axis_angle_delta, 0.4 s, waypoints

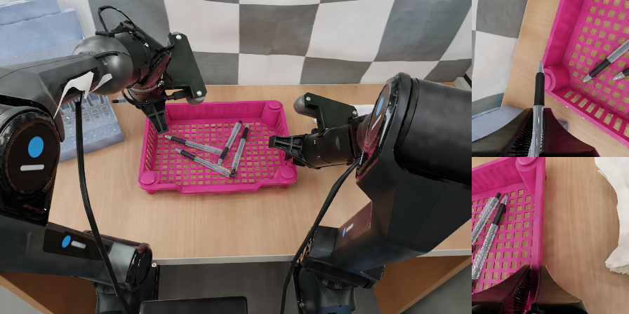R 239 -132 43, 50 34 -80, 4 -93 -37, 7. L 310 141 132, 56 15 -82, -75 -34 -57, 9. Camera -192 1 581, 62 -3 -78, -2 -100 2

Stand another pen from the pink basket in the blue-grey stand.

right position: -0.3 0.0 -0.3; rotation: 0.30 0.94 0.15 1.1; gripper: 0.1
left position: -0.6 10.3 1.8; rotation: 0.83 0.40 -0.39 46.6; gripper: 0.5
